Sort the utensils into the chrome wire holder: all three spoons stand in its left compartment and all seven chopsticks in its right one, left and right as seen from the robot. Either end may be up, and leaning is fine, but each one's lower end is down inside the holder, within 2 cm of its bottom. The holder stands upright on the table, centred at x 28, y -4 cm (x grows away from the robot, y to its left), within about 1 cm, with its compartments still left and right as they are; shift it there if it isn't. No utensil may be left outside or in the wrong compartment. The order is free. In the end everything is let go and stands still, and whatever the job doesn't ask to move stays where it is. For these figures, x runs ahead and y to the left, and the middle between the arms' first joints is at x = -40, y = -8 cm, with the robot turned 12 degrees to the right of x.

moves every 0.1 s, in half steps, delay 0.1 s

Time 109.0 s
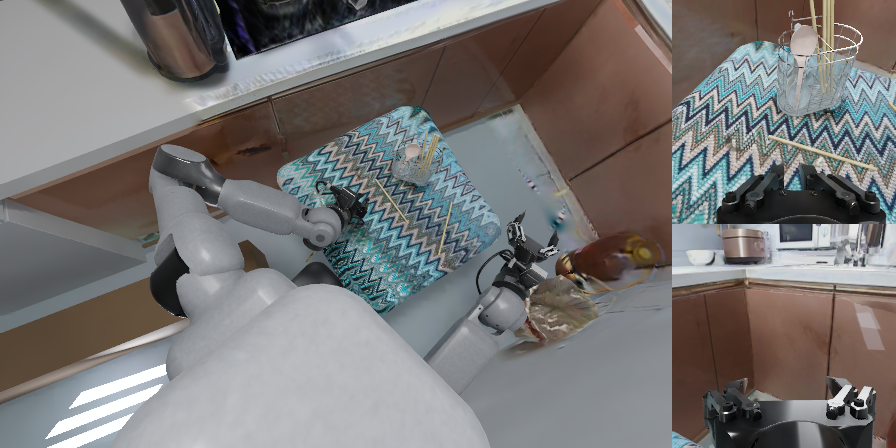C575 R638721316557527578581500441088e535718192 L524763344543575551579497439016e409681329

L463522480488500511500
L466522481488500511500
L452534473482500516500
L450534473482500519500
L460532480483500518500
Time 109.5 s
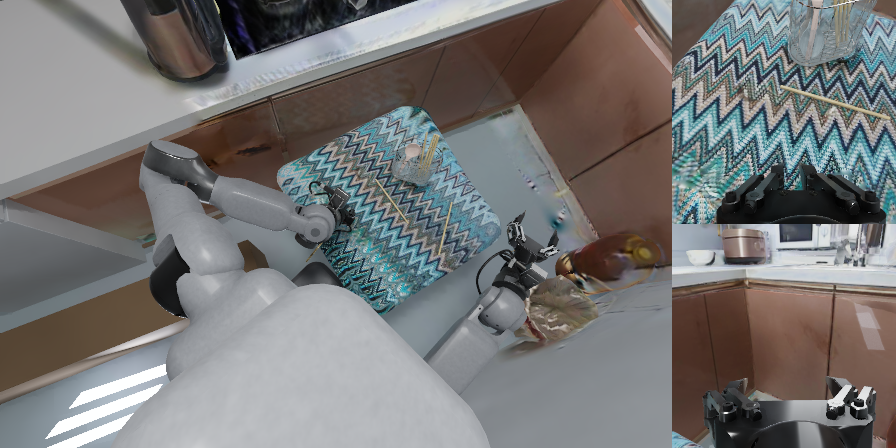C575 R638721316557527578581500441088e535718192 L512772337531587538579499439016e406678330

L470528487484500515500
L476524495487498512500
L482518499490498510500
L487512500495500506500
L494510502494500505500
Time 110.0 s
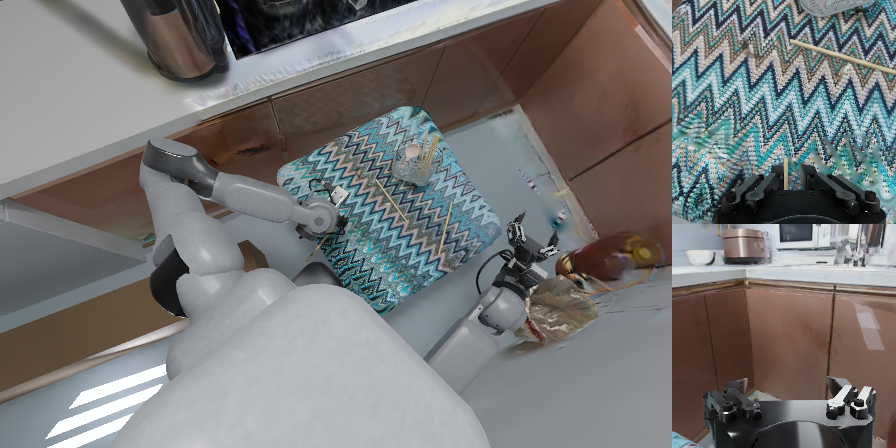C575 R638721316557527578581500441088e535718192 L506777333522594528579500439016e407678330

L494514499490500507500
L497514502492500509500
L497512502493500508500
L495512504492500506500
L494512502492500509500
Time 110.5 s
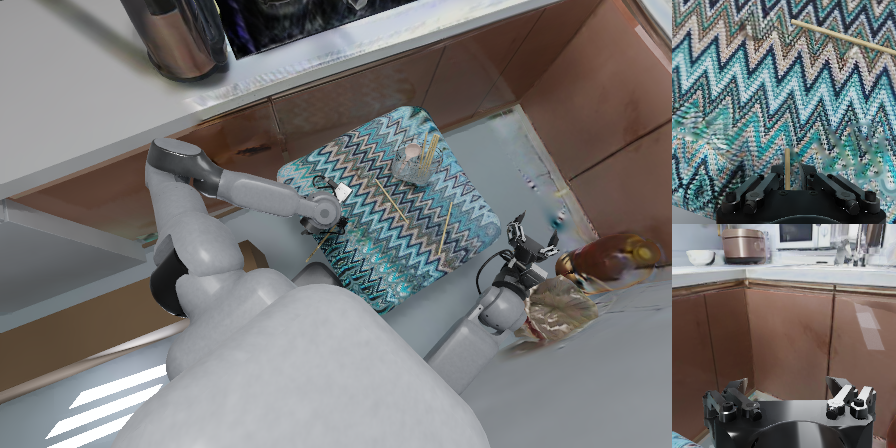C575 R638721316557527578581500441088e535718192 L504781332515597519579500438016e409678331

L498508504495498506500
L502504506e507494510
L499502506e504490509
L498500504
hold
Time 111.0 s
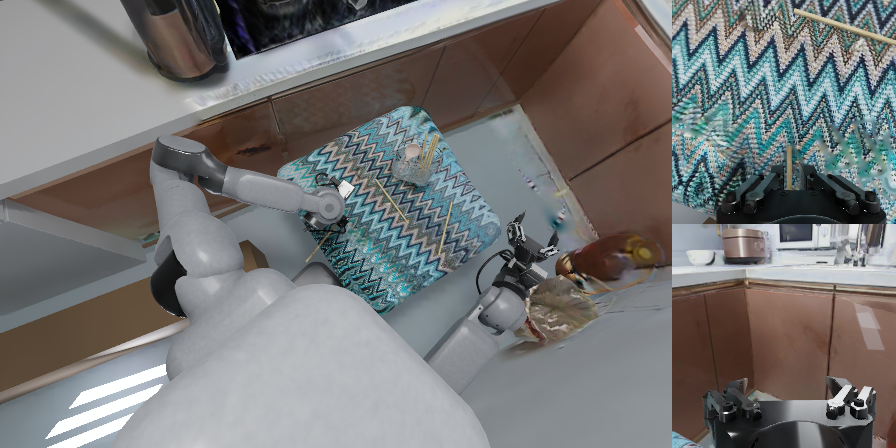C575 R638721316557527578581500441088e535718192 L504782332512598517579500439016e411679332

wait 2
L500512503
L500522503
L501524502
L499520498
L499518498
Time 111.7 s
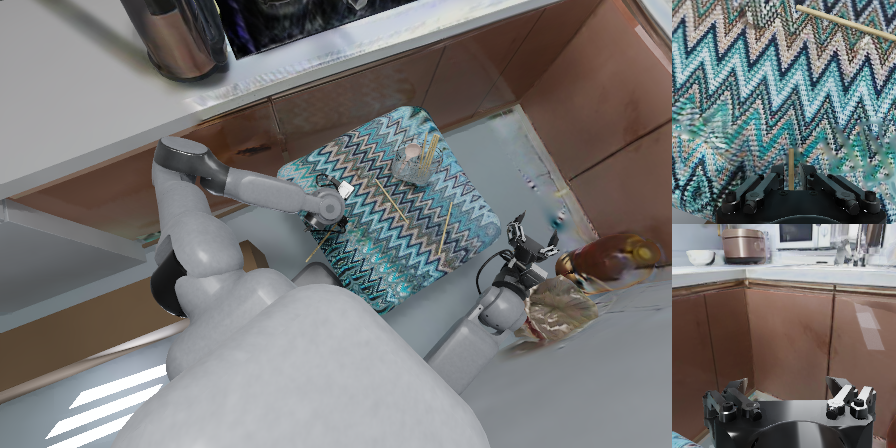C575 R638721316557527578581500441088e535718192 L504786333512598517579500439016e412679332

L500518500
L502516499e508496507
L500516500e509496508
L500510500
L498504501
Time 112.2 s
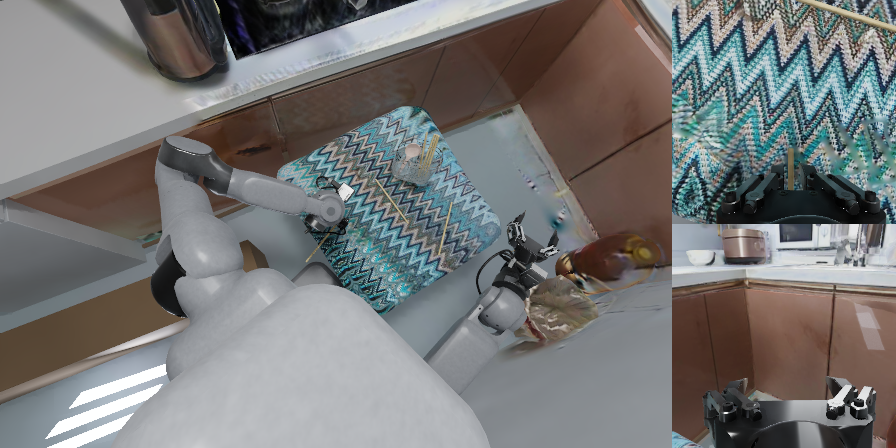C575 R638721316557527578581500441088e535718192 L504789333512598517579501439016e414680333

hold
hold
hold
L503500500500502500483
L503500500500502500483
L501500502500500500492
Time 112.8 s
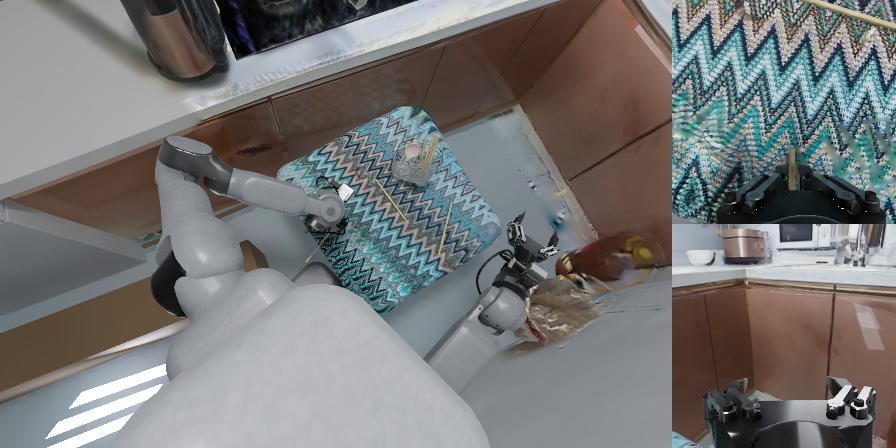C575 R638721316557527578581500441088e535718192 L504789333512598517579501439005e414679333

hold
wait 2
L504472502
L509444506
L531416522510500487496
L547404530520500477496
